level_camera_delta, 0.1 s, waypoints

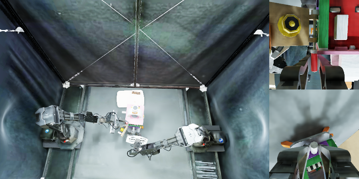R 16 1191 243, -24 71 66, -92 -38 8, 16. L -29 1083 272, 98 17 -10, 10 0 100, 9. Camera 1254, 2 90 44, 100 -2 0

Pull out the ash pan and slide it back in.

R500500500500501500484 L500500500500500500491
